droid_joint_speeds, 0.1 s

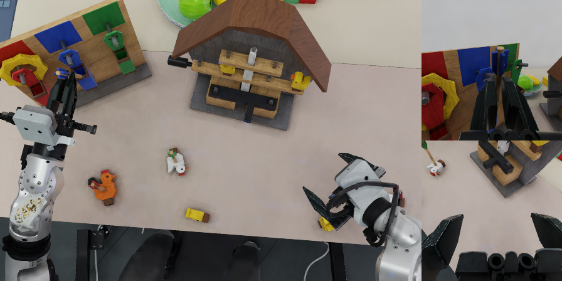R joints 3 -64 -36 -21 33 43 62, 261 -237 142, 59 54 -60, 72 -69 8, 82. L joints -20 39 12 -27 -42 30 5, 373 197 220, 98 -14 14, -14 -99 -1, 6. Camera 141 -49 820, 24 2 -97, 7 -100 0

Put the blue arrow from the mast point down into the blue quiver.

[0.00, 0.00, 0.00, 0.00, 0.00, 0.00, 0.00, 0.00, -0.16, -0.15, 0.14, 0.09, -0.21, 0.13, 0.27, 1.00]
